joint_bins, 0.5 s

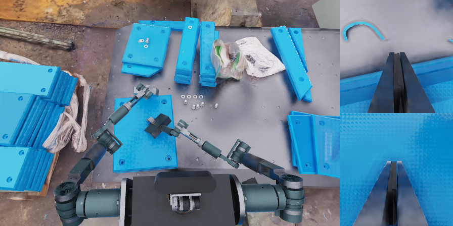R joints -65 101 36 -69 8 43 11, 461 161 126, 50 57 -66, 73 -68 -3, 0. L joints -132 -98 142 -45 -21 63 -36, 670 159 91, 29 -11 -95, -14 -99 7, 0. Camera 27 42 1396, 36 -2 -93, -3 -100 1

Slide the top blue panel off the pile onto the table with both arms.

132 127 120 127 127 129 138 0 131 133 134 117 127 133 123 0
